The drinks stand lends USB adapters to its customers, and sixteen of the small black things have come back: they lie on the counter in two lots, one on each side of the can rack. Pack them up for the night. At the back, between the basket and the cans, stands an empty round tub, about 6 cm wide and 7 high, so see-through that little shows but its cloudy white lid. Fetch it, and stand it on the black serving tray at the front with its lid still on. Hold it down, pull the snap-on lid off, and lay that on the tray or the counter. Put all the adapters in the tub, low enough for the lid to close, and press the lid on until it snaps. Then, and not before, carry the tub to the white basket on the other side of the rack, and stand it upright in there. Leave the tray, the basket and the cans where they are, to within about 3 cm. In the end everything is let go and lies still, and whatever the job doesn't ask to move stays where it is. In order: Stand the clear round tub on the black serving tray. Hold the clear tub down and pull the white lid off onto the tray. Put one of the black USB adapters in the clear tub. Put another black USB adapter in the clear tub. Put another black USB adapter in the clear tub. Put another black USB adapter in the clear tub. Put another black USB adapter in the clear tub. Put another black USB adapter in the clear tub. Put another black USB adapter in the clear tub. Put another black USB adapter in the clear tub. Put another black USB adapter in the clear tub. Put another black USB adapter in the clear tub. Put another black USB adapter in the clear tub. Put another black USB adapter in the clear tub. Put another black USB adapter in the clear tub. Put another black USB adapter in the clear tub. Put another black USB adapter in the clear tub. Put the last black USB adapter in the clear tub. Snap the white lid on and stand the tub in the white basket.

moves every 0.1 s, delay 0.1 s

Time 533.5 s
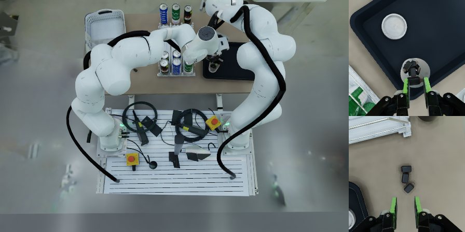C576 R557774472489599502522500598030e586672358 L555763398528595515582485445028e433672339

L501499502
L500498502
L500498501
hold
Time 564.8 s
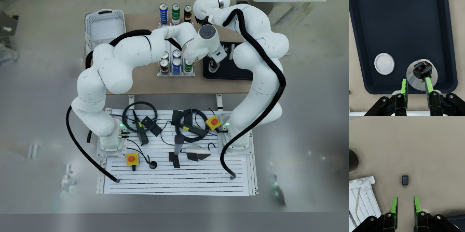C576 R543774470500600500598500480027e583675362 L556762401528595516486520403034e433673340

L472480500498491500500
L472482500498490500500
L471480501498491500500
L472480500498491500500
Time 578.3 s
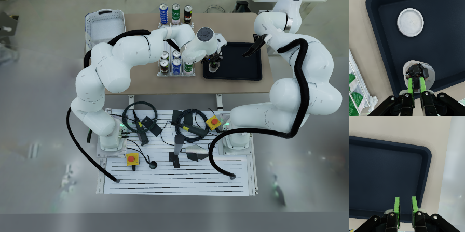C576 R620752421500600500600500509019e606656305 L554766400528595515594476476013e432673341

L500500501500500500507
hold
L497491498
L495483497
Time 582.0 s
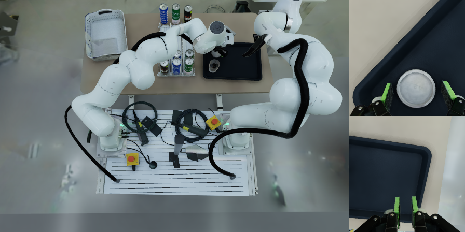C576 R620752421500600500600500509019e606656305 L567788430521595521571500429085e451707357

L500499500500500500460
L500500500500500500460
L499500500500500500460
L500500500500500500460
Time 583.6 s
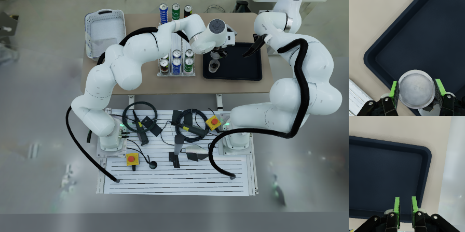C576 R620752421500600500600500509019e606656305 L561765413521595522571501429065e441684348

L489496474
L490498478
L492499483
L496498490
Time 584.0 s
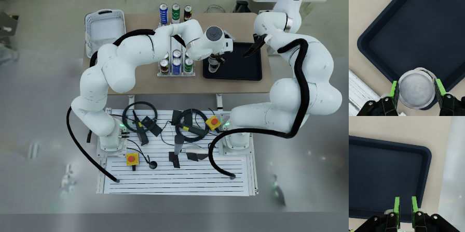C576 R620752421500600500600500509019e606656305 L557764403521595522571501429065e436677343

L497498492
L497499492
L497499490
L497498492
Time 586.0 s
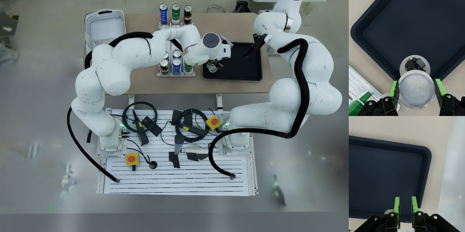C576 R620752421500600500600500509019e606656305 L555764396522595522571500429065e433673339

L506502506
L507501507
L506501507
L506502507
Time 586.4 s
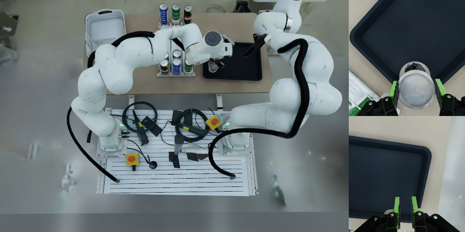C576 R620752421500600500600500509019e606656305 L557764398522595521571500429065e435675341

L506503507
L505505505
L503508502
L500509501
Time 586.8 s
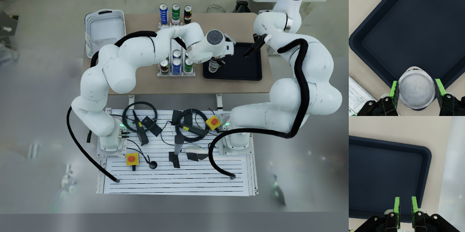C576 R620752421500600500600500509019e606656305 L559766401522595521571500429065e437678342

L500509501
L499509501
L500509500
L499508500
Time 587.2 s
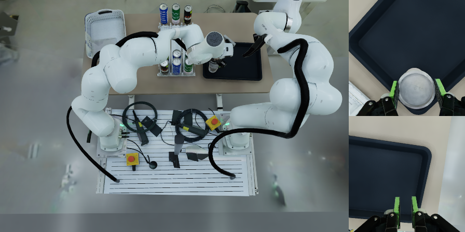C576 R620752421500600500600500509019e606656305 L560769401522595522571500429065e438678343

L499510499
L498513499
L498514499
L500512500
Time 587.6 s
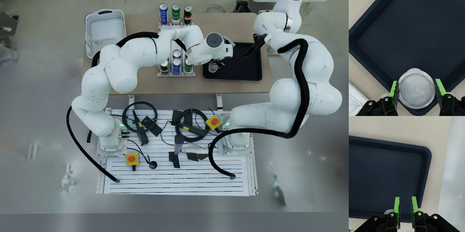C576 R620752421500600500600500509019e606656305 L560770401522595522571500429065e438679343

L498515499
L498515499
L498515499
L500500500500500500490
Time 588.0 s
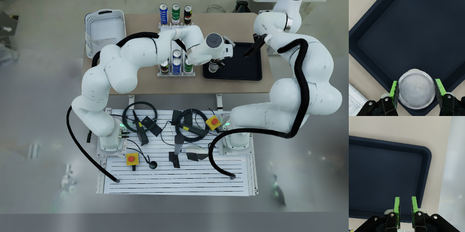C576 R620752421500600500600500509019e606656305 L560770401522595522571500429065e438679343

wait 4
L500492500
L500484500
L494464502
L487450503500498500490
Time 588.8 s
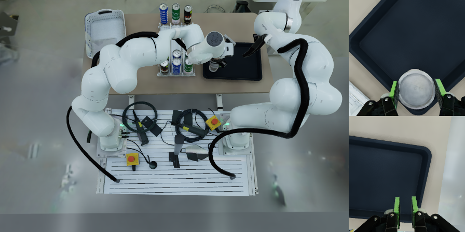C576 R620752421500600500600500509019e606656305 L560766401522595522571500429065e437677342

L477446507500497500490
L471451509500496501490
L469457509500496500490
L470455508500497500490
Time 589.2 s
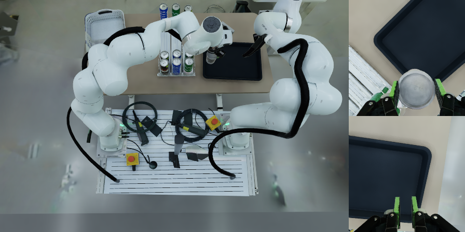C576 R620752421500600500600500509019e606656305 L551745405521595523574500433065e429670337

L466457509500497500490
L463462511500496500490
L466474511500497500490
L469481509500498500490
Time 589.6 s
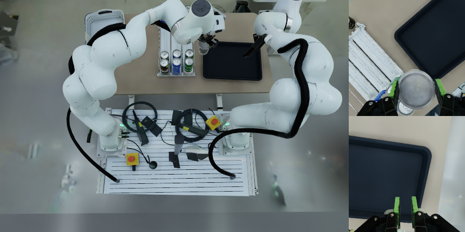C576 R620752421500600500600500509019e606656305 L537728409520595525578500437065e420663331

L471487508500497500490
L469488510
L466492509500498500490
L466495510500497500490
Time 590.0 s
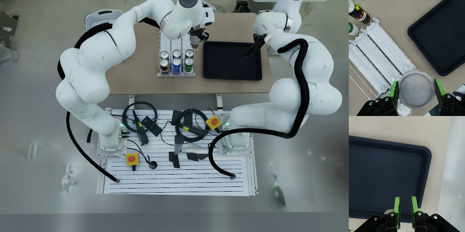C576 R620752421500600500600500509019e606656305 L524723413519595525580500440065e414660325

L467497510
L469498510500498500490
L467499510500497500490
L467499510
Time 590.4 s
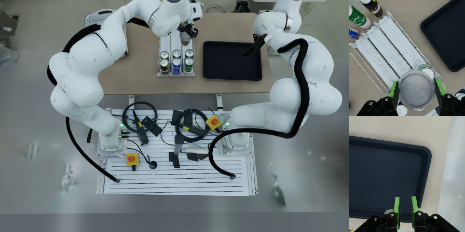C576 R620752421500600500600500509019e606656305 L510722417518595525582500443065e408657320

L468499510501498499490
L467499510500497499490
L467499510
L468499510500498500490
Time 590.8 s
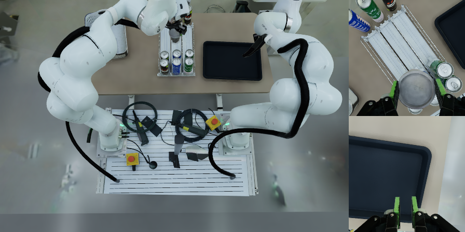C576 R620752421500600500600500509019e606656305 L496722421517595526584500446065e404656315

L468499509501497500490
L468500510
L468499510501498500490
L468499510
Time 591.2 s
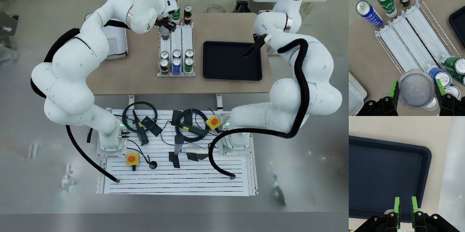C576 R620752421500600500600500509019e606656305 L483722425516595527586500449065e400655311

L467499511500498500490
L466499510500497500490
L468500510
L468499509500498500490
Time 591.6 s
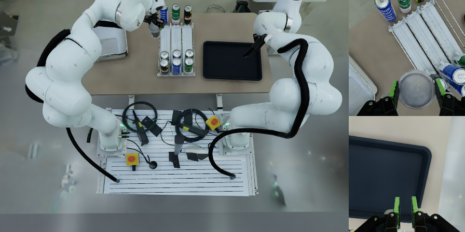C576 R620752421500600500600500509019e606656305 L469722430515595527588500452065e397655308

L467499510500497500490
L467499510501497500490
L468499509501498500490
L468500509500498500490
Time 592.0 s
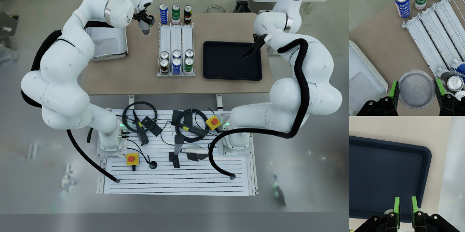C576 R620752421500600500600500509019e606656305 L455721434514595528590500456065e395655306

L468499510500498500490
L468499510500498500490
L468499510500497500490
L467499509
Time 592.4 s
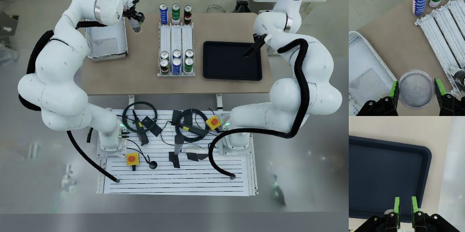C576 R620752421500600500600500509019e606656305 L442721438513595528591500459065e393655306

L469501509500498500490
L470502509501497500490
L469505510
L468507510501498500490
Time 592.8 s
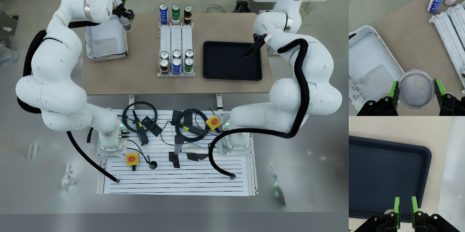C576 R620752421500600500600500509019e606656305 L428722442512595529593500462065e392655306

L469511510500497500490
L472514511
L475518510500498500490
L475519509500497500490
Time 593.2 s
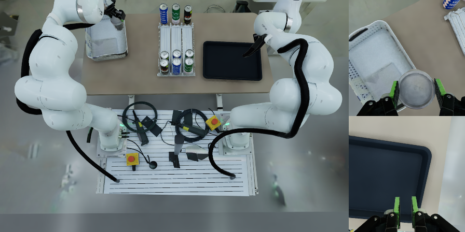C576 R620752421500600500600500509019e606656305 L415728445511595529594500466065e391655307

L476522508
L478523508501498500490
L480527508501497500490
L481528507
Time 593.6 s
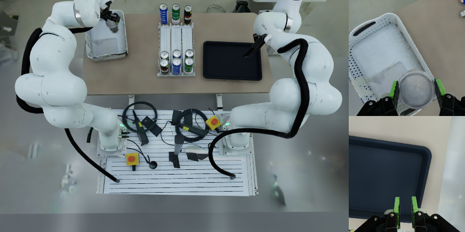C576 R620752421500600500600500509019e606656305 L405737448510595529595500469065e391655311

L483527507501498500490
L482527507501497500490
L482527507
L483527507500498500490
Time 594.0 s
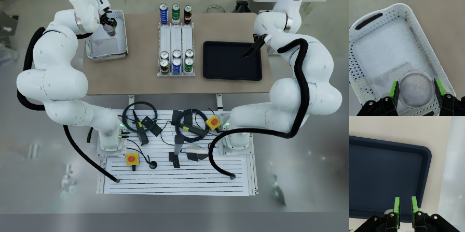C576 R620752421500600500600500509019e606656305 L397749451508595530596500473065e391655316

L486527506
L489525504500498500490
L494517503
L497514502
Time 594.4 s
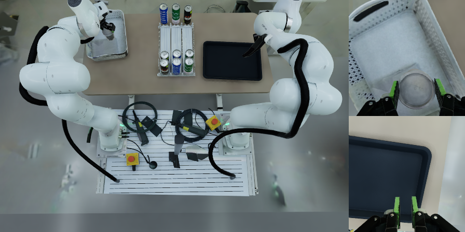C576 R620752421500600500600500509019e606656305 L392761452508595530597500475065e392656322

L500512501
L500514500
L500511501
L500507500
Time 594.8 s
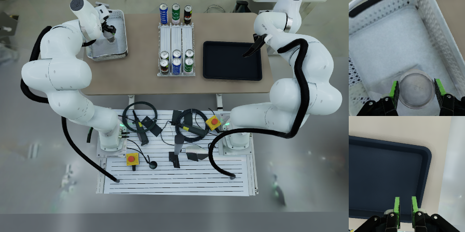C576 R620752421500600500600500509019e606656305 L391766453508595530597500476065e392657325

L500506500
L500503500
L500502501
L501501500
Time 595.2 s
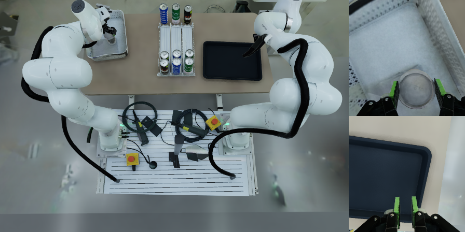C576 R620752421500600500600500509019e606656305 L391769453508595530597500476065e393657327

L501502500
L500502500
L500502501
L500501501
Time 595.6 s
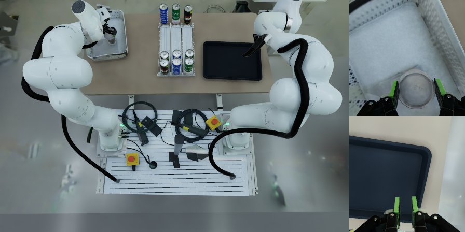C576 R620752421500600500600500509019e606656305 L391769453508595530597500476065e393657327

L500502501
L500502500
L500502500
L500503500
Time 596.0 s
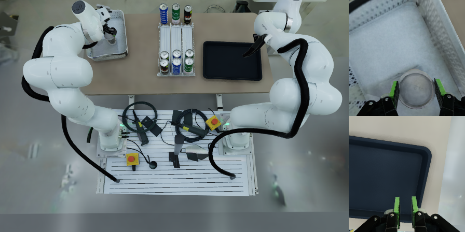C576 R620752421500600500600500509019e606656305 L391770453508595530597500476065e393657327

L500503500
L500503500
L500503499
L500503499
L500503499
L500503499
L500503499
L500503499
L500503499500500500520
L500503499500500500520
L500503499500500500520
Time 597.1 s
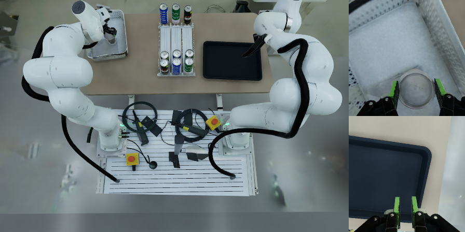C576 R620752421500600500600500509019e606656305 L391770453508595530597500476069e393657328

L500501500501500500513
L501495499
L500491497
L499478493
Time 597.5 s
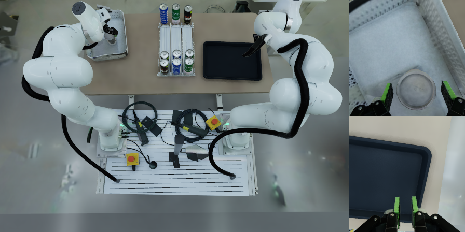C576 R620752421500600500600500509019e606656305 L391770453508595531597500475085e393657327

L497470490
L496461488
L495461487
L497477492
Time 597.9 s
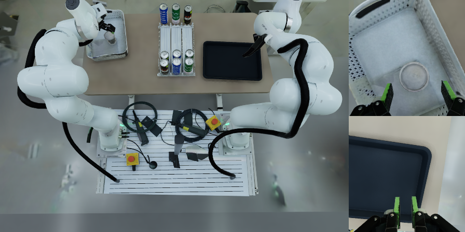C576 R620752421500600500600500509019e606656305 L391757449508595531597500475085e391656318

L498494497
L500505501
L500502502
hold
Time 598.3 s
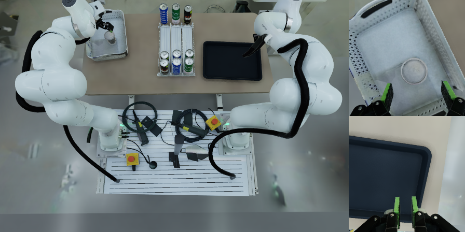C576 R620752421500600500600500509019e606656305 L390754448508595531597500475085e390655315

hold
hold
hold
hold
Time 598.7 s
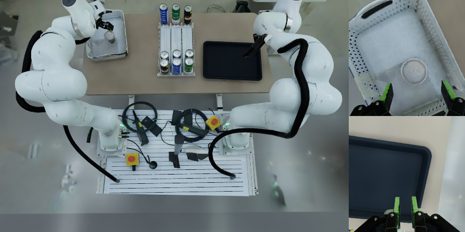C576 R620752421500600500600500509019e606656305 L390753448508595531597500476085e390655315

hold
hold
hold
hold
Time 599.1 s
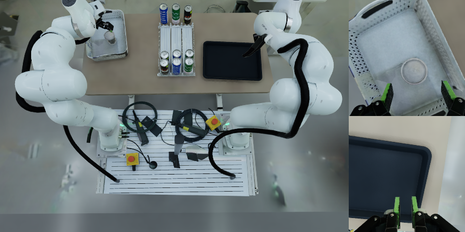C576 R620752421500600500600500509019e606656305 L390753448508595531597500476085e390655315

hold
hold
hold
hold
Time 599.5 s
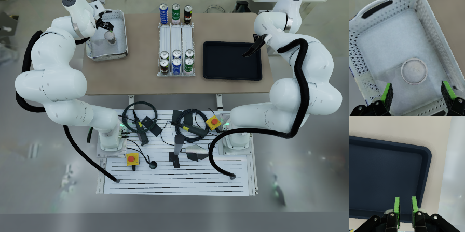C576 R620752421500600500600500509019e606656305 L390753448508595531597500476085e390655315

hold
hold
hold
hold
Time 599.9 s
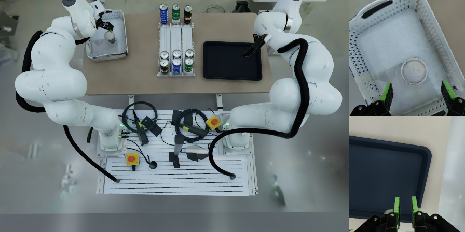C576 R620752421500600500600500509019e606656305 L390753448508595531597500476085e390655315

done
